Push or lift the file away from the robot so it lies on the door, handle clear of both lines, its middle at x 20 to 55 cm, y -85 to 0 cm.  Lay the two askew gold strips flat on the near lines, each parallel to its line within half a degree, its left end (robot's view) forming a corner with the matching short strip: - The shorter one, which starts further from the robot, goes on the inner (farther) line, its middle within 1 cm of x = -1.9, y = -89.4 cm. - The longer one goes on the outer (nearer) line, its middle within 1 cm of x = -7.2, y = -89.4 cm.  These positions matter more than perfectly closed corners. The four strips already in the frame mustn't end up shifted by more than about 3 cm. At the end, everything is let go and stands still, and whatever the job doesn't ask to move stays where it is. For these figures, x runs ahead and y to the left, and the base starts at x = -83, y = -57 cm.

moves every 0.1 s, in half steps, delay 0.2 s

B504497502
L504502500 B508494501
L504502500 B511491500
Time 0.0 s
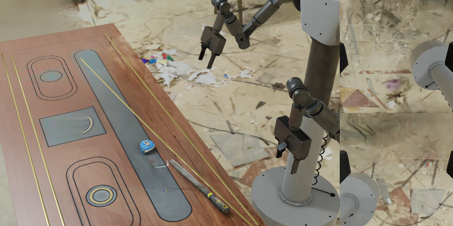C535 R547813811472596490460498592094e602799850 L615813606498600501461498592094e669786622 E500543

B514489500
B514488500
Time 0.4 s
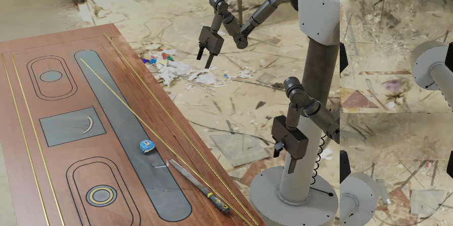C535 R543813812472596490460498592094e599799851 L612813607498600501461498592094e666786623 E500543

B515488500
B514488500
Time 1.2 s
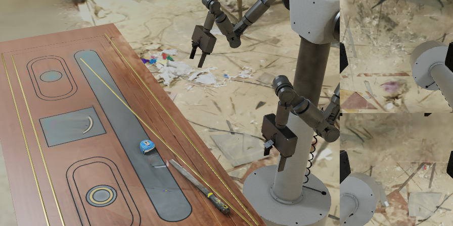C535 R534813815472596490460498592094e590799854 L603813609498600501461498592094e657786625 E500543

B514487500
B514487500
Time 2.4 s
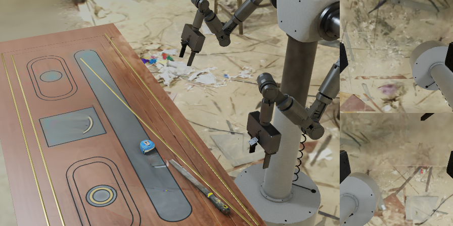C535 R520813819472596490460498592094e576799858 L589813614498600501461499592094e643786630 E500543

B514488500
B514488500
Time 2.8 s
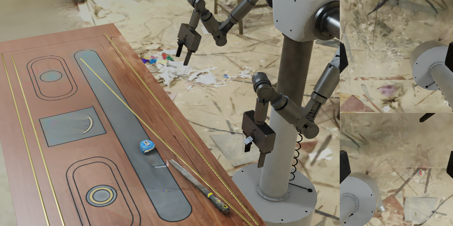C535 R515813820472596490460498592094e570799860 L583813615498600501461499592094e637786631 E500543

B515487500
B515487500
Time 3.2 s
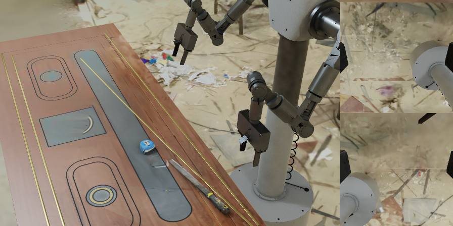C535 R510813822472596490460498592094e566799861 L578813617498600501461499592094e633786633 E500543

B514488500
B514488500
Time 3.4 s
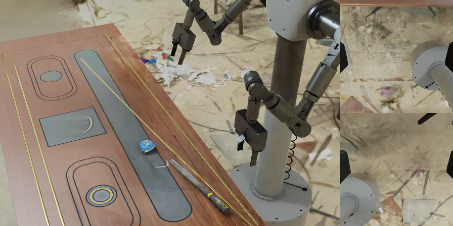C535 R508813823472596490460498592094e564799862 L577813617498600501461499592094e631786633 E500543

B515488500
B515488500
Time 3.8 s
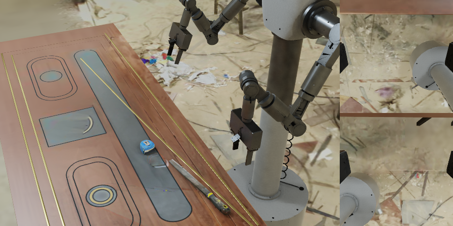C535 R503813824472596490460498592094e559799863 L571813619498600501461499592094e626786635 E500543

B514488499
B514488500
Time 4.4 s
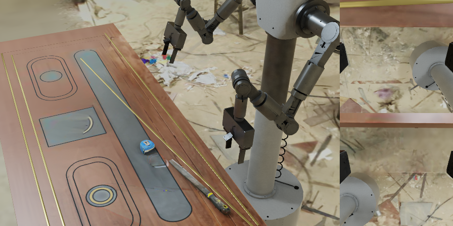C535 R496813826472596490460498592094e552799865 L565813621498600501461499592094e619786637 E500543

B514488499
B514488500
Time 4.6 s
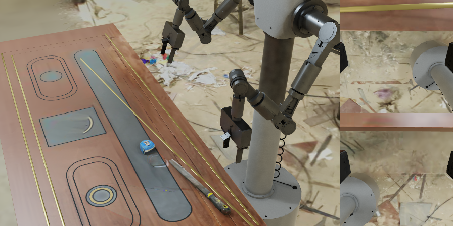C535 R494813827472596490460498592094e550799866 L563813622498600501461499592094e617786638 E500543

B514488500
B514488500
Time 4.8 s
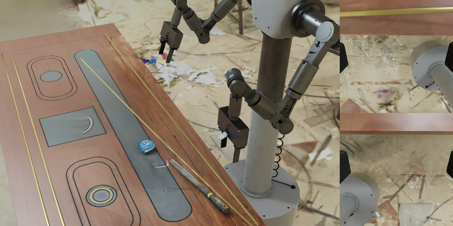C535 R491813828472596490460499592094e547799867 L560813623499600501461499592094e614786639 E500543

B515488499
B515488499
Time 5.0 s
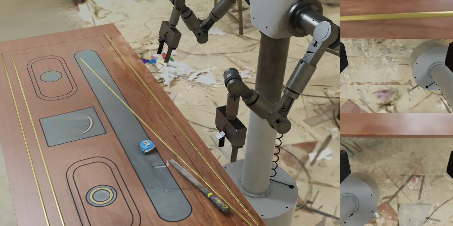C535 R489813829472596490460498592094e545799868 L557813623499600501461499592094e611786639 E500543

B515487500
B514487500
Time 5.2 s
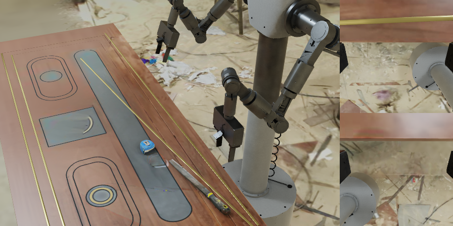C535 R486813829472596490461498592094e542799868 L555813624499600501461499592094e609786640 E500543

B514487500
B514488499
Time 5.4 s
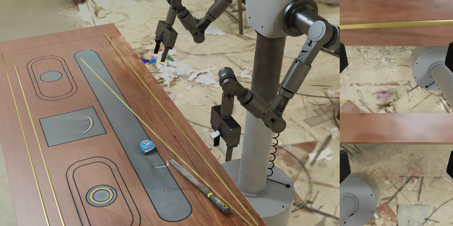C535 R484813830472596490461499592094e540799869 L552813625498600501461499592094e606786641 E500543

B514488499
B515488500
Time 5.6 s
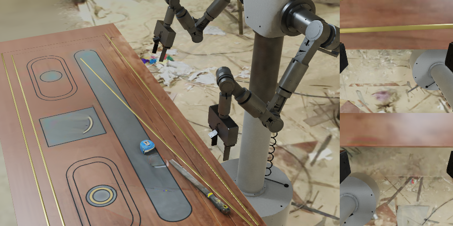C535 R482813831472596490461498592094e538799870 L550813626499600501461499592094e604786642 E500543

B515488500
B515488500
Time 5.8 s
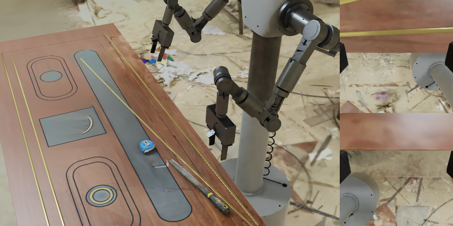C535 R479813832472596490461498592094e535799871 L548813626499600501461499592094e602786642 E500543

B514488500
B514488499
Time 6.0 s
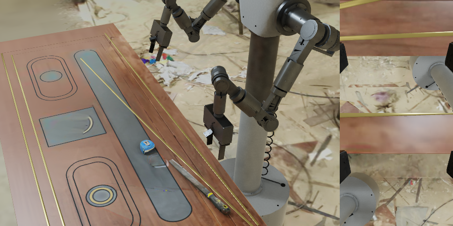C535 R477813832472596490461498592094e533799872 L545813627499600501461499592094e599786643 E500543

B514488499
B514488500
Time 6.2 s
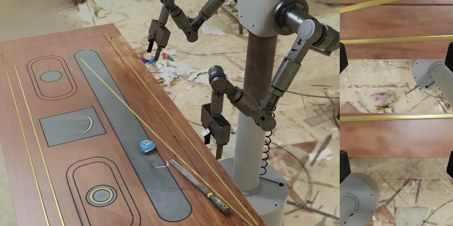C535 R475813833472596490461498592094e531799872 L543813628499600501461499592094e597786644 E500543

B515488500
B515488500
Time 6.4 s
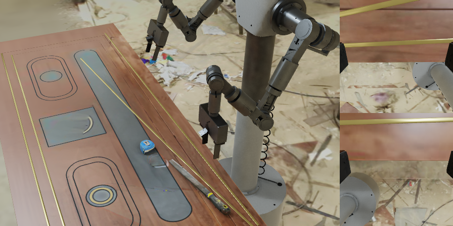C535 R472813834472596490461498592094e528799873 L540813629499600501461499592094e595786644 E500543

B515488499
B514488499
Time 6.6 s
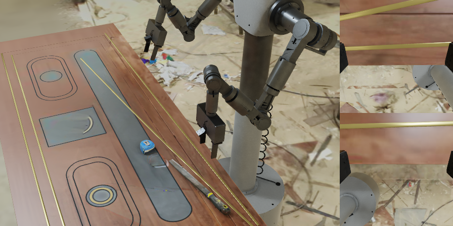C535 R471813835472596490461498592094e527799874 L539813629499600501461499592094e593786645 E500543

B514488500
B514488500
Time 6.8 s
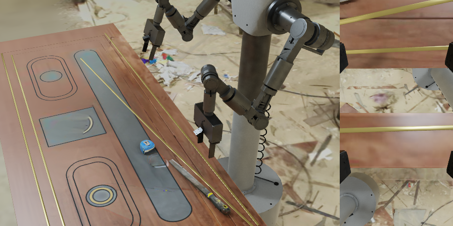C535 R468813835472596490461498592094e524799875 L536813630499600501461499592094e590786646 E500543

B514488500
B515488499
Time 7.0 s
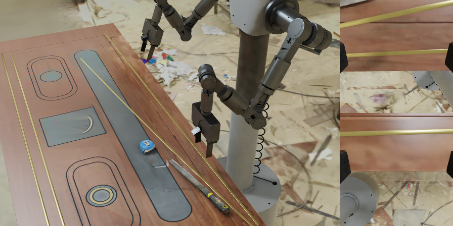C535 R465813836472596490461498592094e521799875 L533813631499600501461499592094e587786647 E500543

B515488499
B515488500
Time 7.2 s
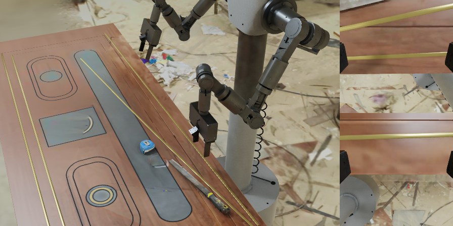C535 R464813837472596490461498592094e520799876 L532813631499600501462499592094e586786647 E500543

B514487500
B514487500
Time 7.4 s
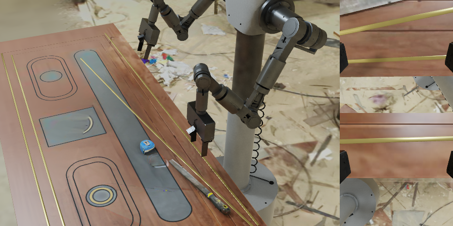C535 R461813838472596490461498592094e517799877 L529813632499600501462499592094e583786648 E500543

B514488500
B514488499
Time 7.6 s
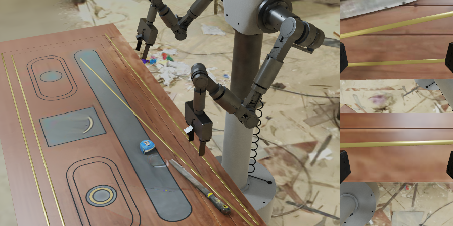C535 R459813838472596490461499592094e515799877 L527813633499600501462499592094e581786649 E500543

B515488500
B514488500
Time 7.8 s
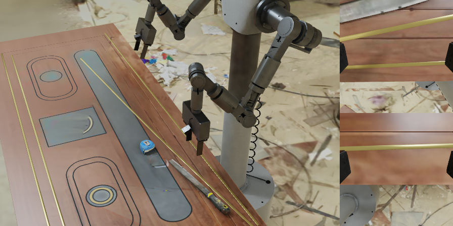C535 R456813839472596490461499592094e512799878 L524813634499600501462499592094e578786650 E500543

B515488499
B514488499
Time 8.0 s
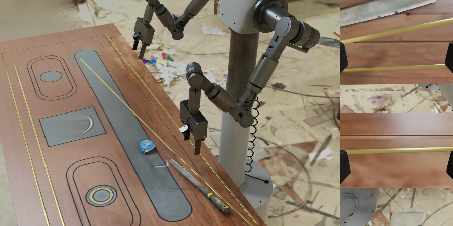C535 R454813840472596490461498592094e510799879 L522813634499600501462499592094e576786650 E500543

B515488500
B511491500
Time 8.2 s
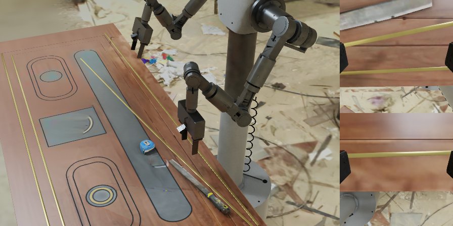C535 R451813841472596490461498592094e507799880 L519813635499600501462499592094e573786651 E500543

B507494500
hold
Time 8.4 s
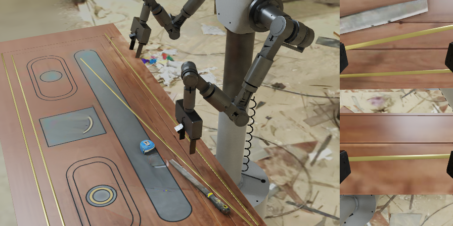C535 R449813842472596490461498592094e505799880 L517813636499600501462499592094e571786652 E500543

hold
hold
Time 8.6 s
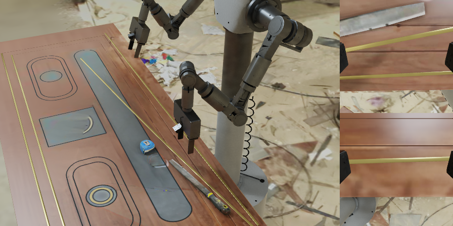C535 R448813842472596490461498592094e504799881 L516813636499600501462499592094e570786652 E500543

hold
L505504489500508500471
L511506479500516500471
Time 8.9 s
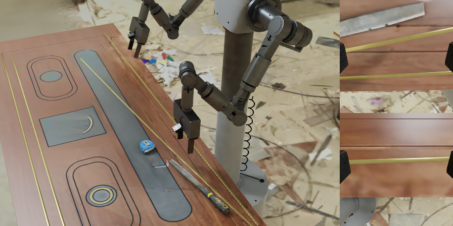C535 R448813842472596490461498592094e504799881 L516813636499600501462499592094e570786652 E500543

L524512453500536500489
L535520432498554499500
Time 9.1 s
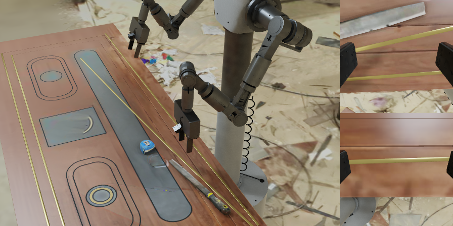C535 R448813842472596490461498592094e504799881 L516813635499600501466498594070e571786650 E500543

L540520424498558499500
L541520422500560500500
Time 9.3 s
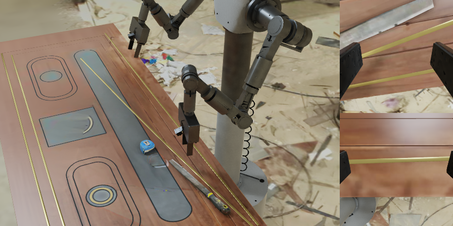C535 R448813842472596490461498592094e505799881 L520815627499600501489499599065e577785642 E500543

L542522420497560501500
L541522422497560501500
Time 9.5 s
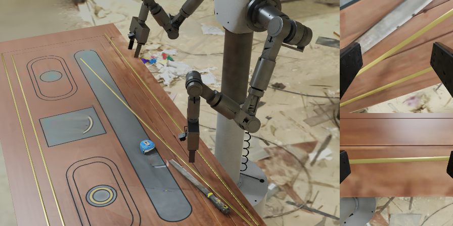C535 R448813842472596490461498592094e505799881 L524818619499600501514499599065e585783633 E500543

L541520422498560499500
L542520420498560499500
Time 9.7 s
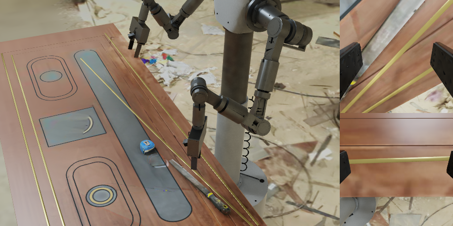C535 R448813842472596490461498592094e505799881 L528820611499600500537500593065e593780625 E500543

L540520424498558499500
L539520425498556499500
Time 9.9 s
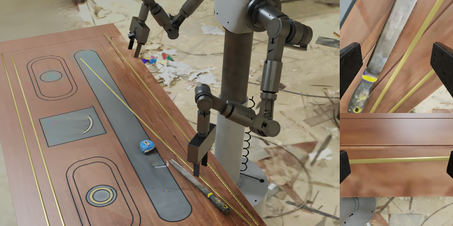C535 R448813842472596490461498592094e505799881 L532822602499600500558501581065e600777618 E500543

L528514447500538500500
L519508469500520500500
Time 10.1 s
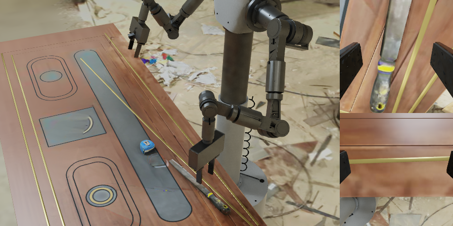C535 R448813842472596490461498592094e505799881 L536825594499600499575501566065e606773613 E500543

L508504486500510500500
L502500496
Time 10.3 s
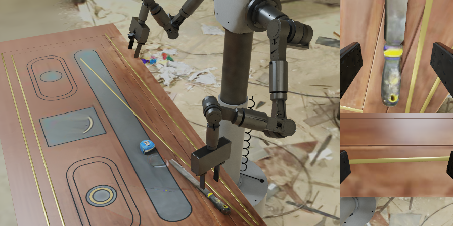C535 R448813842472596490461498592094e504799881 L539825591499600499579501561065e609771611 E500543

L500500500
hold
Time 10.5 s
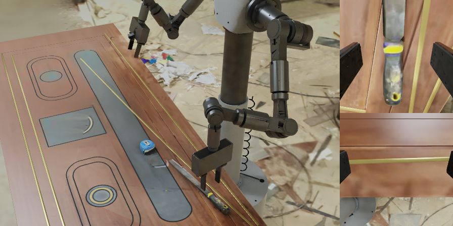C535 R448813842472596490461498592094e504799881 L539826590499600499581501559065e610770610 E500543

L500508500500500500485
L499514497500500500485
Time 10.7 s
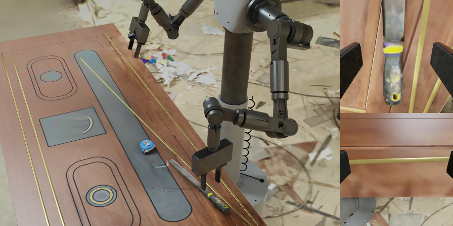C535 R448813842472596490461498592094e504799881 L539826590499600499581501559065e610770610 E500543

L498530495
L499544493
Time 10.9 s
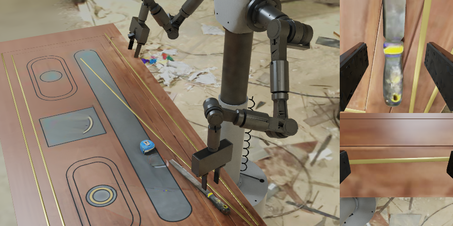C535 R448813842472596490461498592094e504799881 L539827590499600500581501559050e610771611 E500543

L498550495
L498550495
